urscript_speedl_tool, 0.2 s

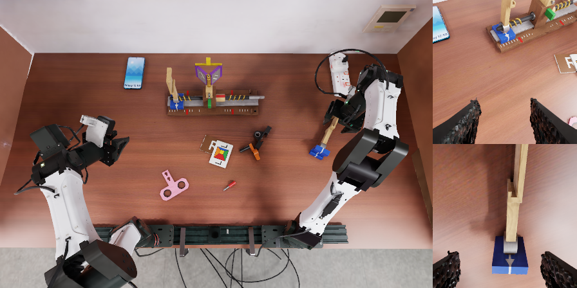R 416 790 329, -8 99 -11, 88 2 -48, 62. L -291 692 250, 43 64 64, 87 -9 -49, 40. Camera 903, 0 95 31, 100 0 0

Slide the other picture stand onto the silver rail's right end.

speedl(in_tool([-0.004, 0.012, 0.021, 0.01, -0.03, 0.02]), a=5) # right
rq_move(76) # right
speedl(in_tool([0.000, 0.000, 0.000, 0.00, 0.00, 0.00]), a=5) # left
rq_move(135) # left
